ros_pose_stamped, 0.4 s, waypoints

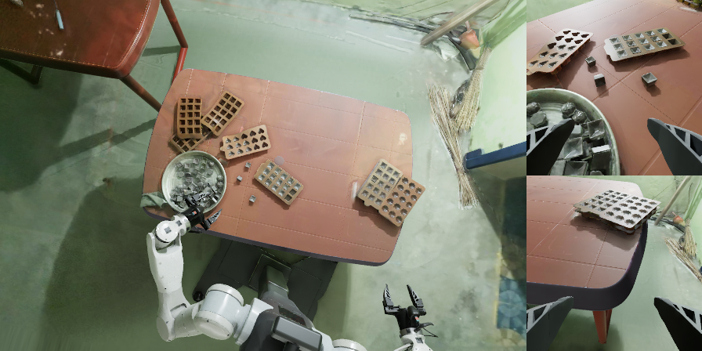R 249 -409 103, 75 29 -59, 37 -93 1, 82. L 278 401 102, 67 -38 -64, -53 -85 -5, 74. Camera 294 185 1318, 14 6 -99, 39 -92 0
right_pose: {position: {x: 0.2491, y: -0.4086, z: 0.1034}, orientation: {x: -0.877, y: -0.168, z: -0.443, w: 0.079}}
right_gripper: {position: 0.0824}
left_pose: {position: {x: 0.2777, y: 0.4008, z: 0.1017}, orientation: {x: 0.868, y: -0.260, z: 0.412, w: 0.093}}
left_gripper: {position: 0.0743}

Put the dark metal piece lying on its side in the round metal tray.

left_pose: {position: {x: 0.3356, y: 0.3830, z: 0.0863}, orientation: {x: 0.814, y: -0.479, z: 0.309, w: 0.114}}
left_gripper: {position: 0.0603}
